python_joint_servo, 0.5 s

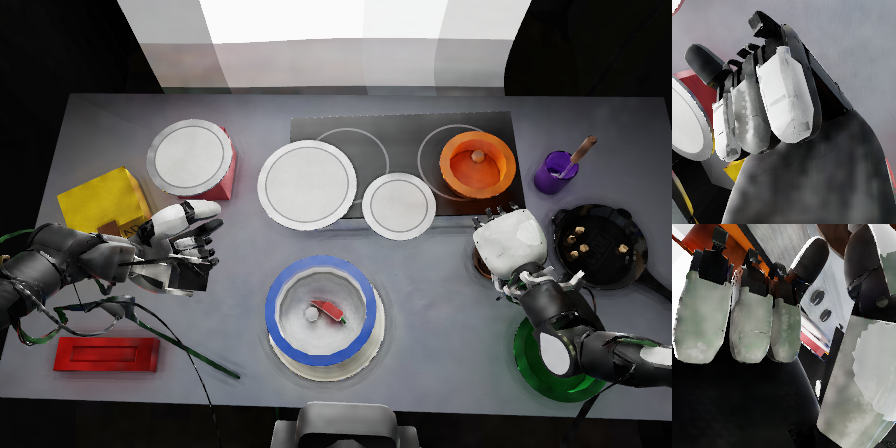R joints -65 -57 51 -146 -57 79, 410 -239 46, 11 39 -91, -94 -27 -23, 16, tips 44 93 65, 46 50 70, 26 75 5, 39 74 -10, 51 73 -28. L joints 34 -41 61 -20 39 -74, 440 212 144, 81 -56 -16, -13 9 -99, 24, tips 19 -97 76, 19 -46 77, 18 -73 13, 35 -73 3, 51 -72 -7. Camera 150 -8 870, 36 4 -93, 2 -100 -4
right.servo_j([-1.129, -0.995, 0.882, -2.552, -1.001, 1.387])
right.gripper.move(0.016)
right.move_thumb(0.044, 0.093, 0.065)
right.move_index(0.046, 0.050, 0.070)
right.move_middle(0.026, 0.075, 0.005)
right.move_ring(0.039, 0.074, -0.010)
right.move_little(0.051, 0.073, -0.028)
left.servo_j([0.594, -0.720, 1.057, -0.357, 0.686, -1.286])
left.gripper.move(0.024)
left.move_thumb(0.019, -0.097, 0.076)
left.move_index(0.019, -0.046, 0.077)
left.move_middle(0.018, -0.073, 0.013)
left.move_ring(0.035, -0.073, 0.003)
left.move_little(0.051, -0.072, -0.007)

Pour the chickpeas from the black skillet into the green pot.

right.servo_j([-1.118, -0.833, 0.798, -2.593, -0.956, 1.456])
right.gripper.move(0.022)
right.move_index(0.046, 0.051, 0.070)
left.gripper.move(0.028)
left.move_thumb(0.019, -0.096, 0.076)
left.move_index(0.019, -0.047, 0.077)
